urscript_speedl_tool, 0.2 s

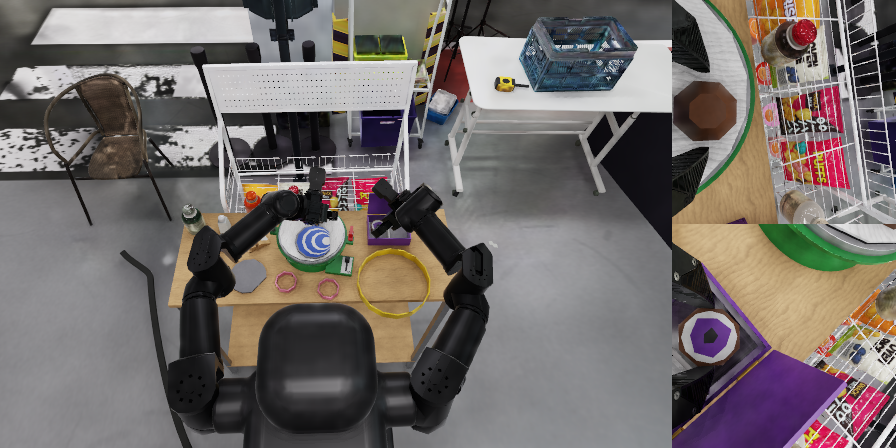R 161 1223 783, -33 91 27, 64 0 77, 52. L -46 1157 788, 7 87 50, 99 0 -13, 69. Camera 1361, 1 84 55, 100 -1 0

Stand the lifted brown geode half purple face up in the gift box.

speedl(in_tool([-0.003, 0.003, 0.002, 0.03, -0.02, 0.01]), a=5) # right
rq_move(145) # right
speedl(in_tool([-0.001, 0.002, 0.001, 0.00, 0.00, 0.00]), a=5) # left
rq_move(66) # left
